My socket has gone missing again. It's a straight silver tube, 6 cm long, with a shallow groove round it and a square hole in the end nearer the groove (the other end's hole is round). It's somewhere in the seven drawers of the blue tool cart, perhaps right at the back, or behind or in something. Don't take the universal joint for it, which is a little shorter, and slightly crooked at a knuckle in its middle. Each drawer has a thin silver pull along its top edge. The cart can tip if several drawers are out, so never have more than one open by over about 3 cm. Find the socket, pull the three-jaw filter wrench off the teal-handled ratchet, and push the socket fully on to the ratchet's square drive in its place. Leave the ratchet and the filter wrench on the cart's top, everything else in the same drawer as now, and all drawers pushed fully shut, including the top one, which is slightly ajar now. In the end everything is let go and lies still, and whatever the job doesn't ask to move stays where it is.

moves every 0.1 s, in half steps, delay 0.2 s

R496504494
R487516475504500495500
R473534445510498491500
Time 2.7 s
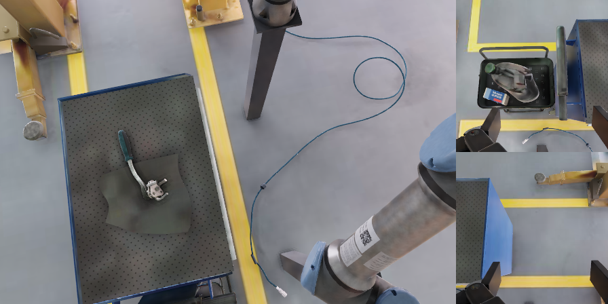C576 R440637426454588490478499598087 L501635166455589490478500597088

R461552410516498487500
R455568380521496487500
R457582348527496487500
R468598320532492490500
R486610293538490496500
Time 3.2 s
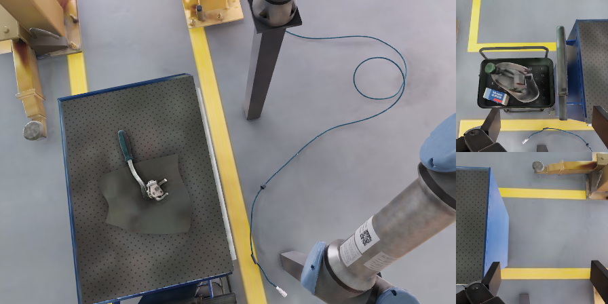C576 R431651402463593503475487596087 L501635166455589490478500597088

R509622274542488502500
R537630260545484512500
R568636253544480520500
R600642253541474528500
R629642261536468534500
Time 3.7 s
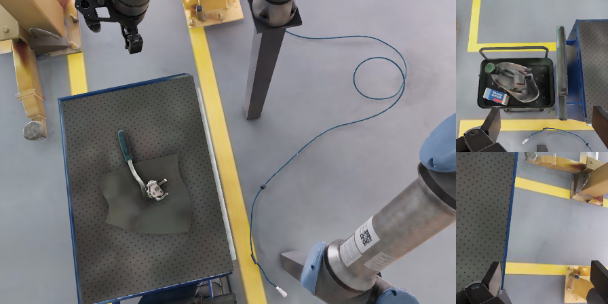C576 R436676356457586527467458585087 L501635166455589490478500597088

R654644278529464540500
R674640299523460544500
R687634326517460544500
R690628354511458541500
R684616384504458536500
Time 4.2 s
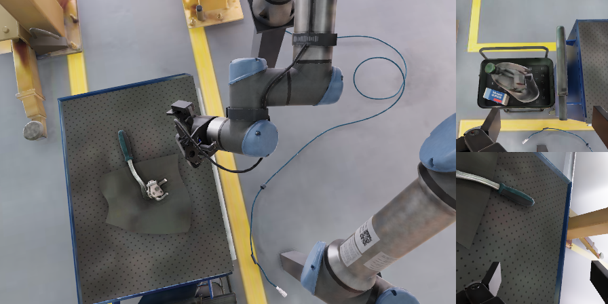C576 R474711304423559525465428561087 L501635166455589490478500597088

R667602411502462531500
R642584435501468524500
R607564456499476519500
R566540476500484511500
R531518489500492506500
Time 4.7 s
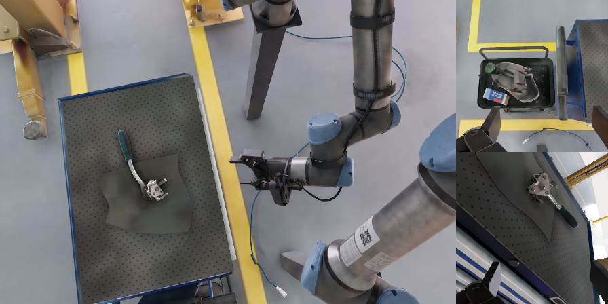C576 R505730288409542505467421551087 L501635166455589490478500597088

R508506497
hold
hold
hold
hold
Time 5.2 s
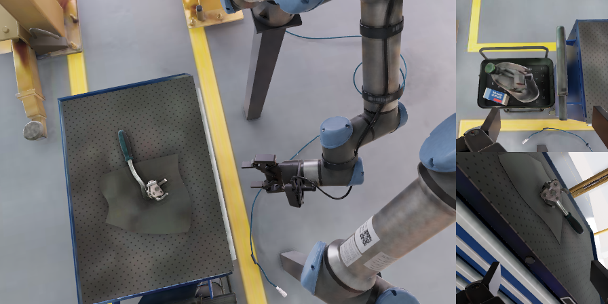C576 R509732287408539502467420550087 L501635166455589490478500597088

R501506492502496501500
R501524472509490504500
R499550445522478509500
R496576420533470514500
R494594411540464519500
R492604410543464522500
R492604419542466524500
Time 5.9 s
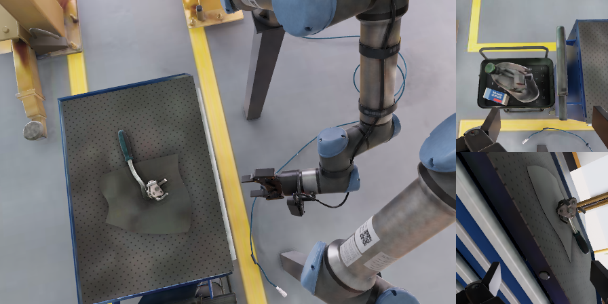C576 R508744274406533493467410529087 L501635166455589490478500597088

R491596433539470525500
R492578451532478522500
R495550470520486515500
R497522486508494506500
R497506497
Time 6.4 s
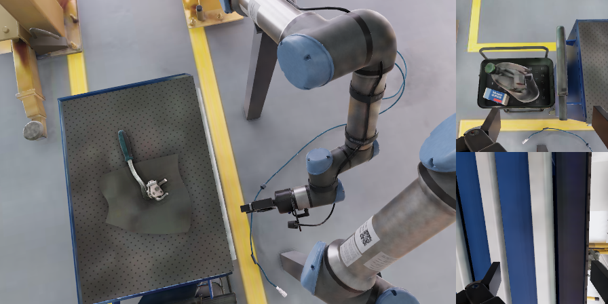C576 R507764261404520479480402497087 L501635166455589490478500597088

hold
hold
hold
hold
L498502506
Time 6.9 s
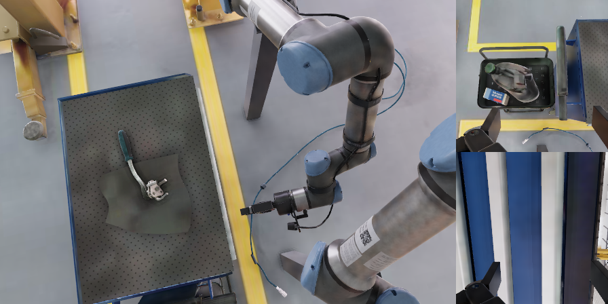C576 R507764260404520479481402496087 L501635166455589490478500597088

L493506523503500499500
L485514548507502499500
L478522575512502498500
L474532600514502497500
L477536623517502496500
L482542642518504494500
L493544657518504492500
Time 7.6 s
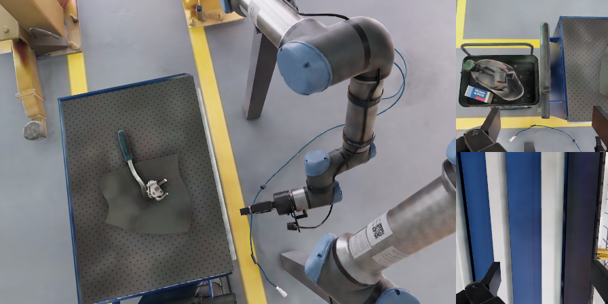C576 R507764260404520479481402496087 L496640184457590498479492597088

L506548669517504490500
L522550676516502487500
L539552678517502485500
L555554676515502485500
L573554669513502484500
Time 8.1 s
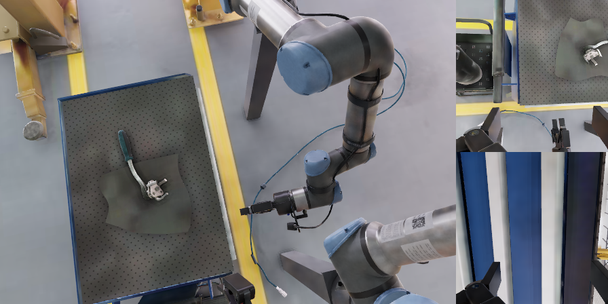C576 R507764260404520479481402496087 L499650222464593511480480596088

L586552659511502485500
L596550644508502486500
L601546626505502487500
L603542607503502488500
L597538590503502488500
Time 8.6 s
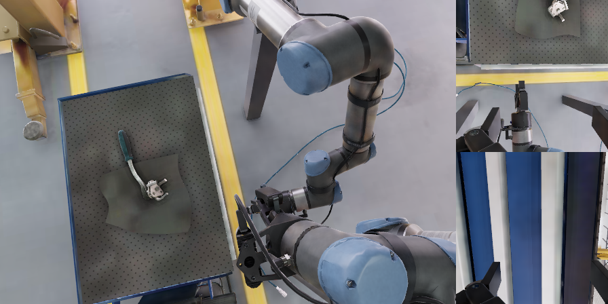C576 R507764260404520479481402496087 L518662257476595520479475595088

L588534571502502490500
L575528555501500492500
L558520537
L535512521
L516506509
